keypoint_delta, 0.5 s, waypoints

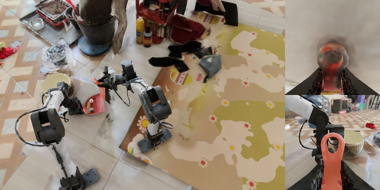R -234 802 512, -98 14 -13, -12 4 99, 28. L -387 1015 438, 29 96 1, -30 8 95, 31. Camera 1027, 0 88 48, 100 0 0

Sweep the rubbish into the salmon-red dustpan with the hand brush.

R503492501496499527502495471 L496489500508495488489502545
